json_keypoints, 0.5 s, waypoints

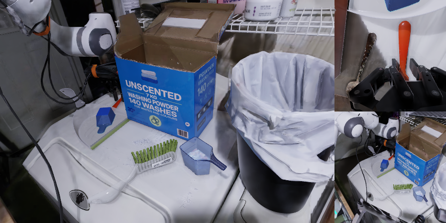R 633 150 17, -3 -1 -100, -36 93 0, 35. Camera 195 -501 443, 62 54 -57, 61 -79 -8
{"arm": {"points": [636.0, 150.9, 136.5, 642.7, 124.0, 16.6, 622.7, 175.2, 16.6]}}

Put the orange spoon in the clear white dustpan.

{"arm": {"points": [633.4, 151.1, 134.3, 643.6, 125.0, 14.3, 623.3, 176.8, 14.2]}}
